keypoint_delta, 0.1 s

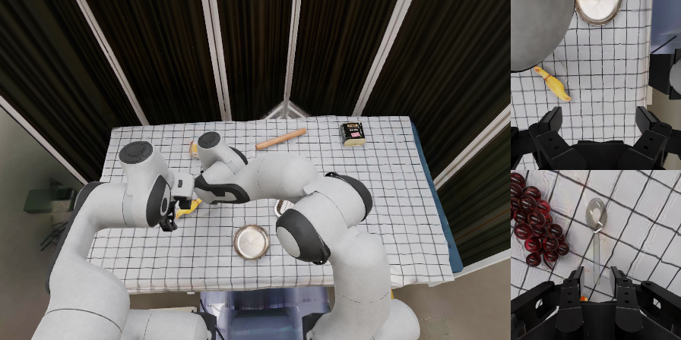R -152 1084 502, -1 100 -2, 42 -2 -91, 31. L -251 865 321, 1 100 -4, -1 -4 -100, 85. Camera 1152, -1 88 47, 100 2 0

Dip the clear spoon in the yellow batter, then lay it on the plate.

R497508504504500500500501508
